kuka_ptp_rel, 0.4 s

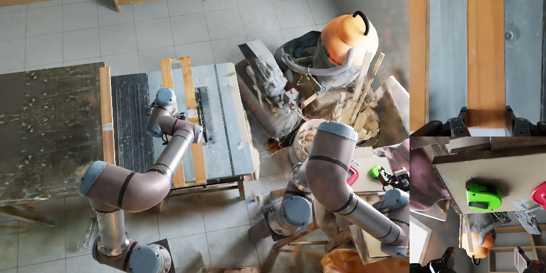R joints -41 -94 127 -101 -40 -119, 43 -773 198, 74 -32 -58, 38 92 -3, 80. L joints 54 -64 99 -128 -88 -25, 584 53 76, 6 -1 -100, 18 98 0, 52. Camera -69 95 1512, 35 -11 -93, -30 -95 0

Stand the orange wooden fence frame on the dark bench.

R: PTP_REL {A1 -0.01, A2 0.02, A3 -0.06, A4 0.08, A5 -0.03, A6 -0.04}
R: GRIP(79.7)
L: PTP_REL {A1 0.09, A2 -0.38, A3 -0.17, A4 0.54, A5 0.00, A6 0.09}
L: GRIP(11.3)
